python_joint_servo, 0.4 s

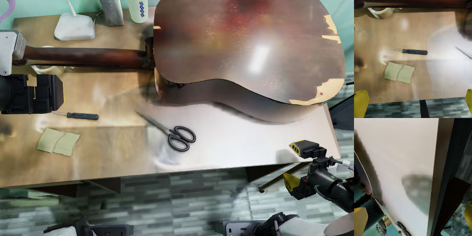R joints -63 86 29 -35 -49 17, 190 -329 21, 65 37 -66, -71 0 -70, 94. L joints 12 78 98 -84 5 11, 275 274 299, 45 0 -89, -1 -100 -1, 94. Camera 54 8 716, 37 -2 -93, -3 -100 2
right.servo_j([-1.093, 1.502, 0.502, -0.619, -0.849, 0.294])
right.gripper.move(0.094)
left.servo_j([0.207, 1.355, 1.709, -1.466, 0.089, 0.194])
left.gripper.move(0.094)

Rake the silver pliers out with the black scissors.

right.servo_j([-1.105, 1.552, 0.458, -0.596, -0.916, 0.314])
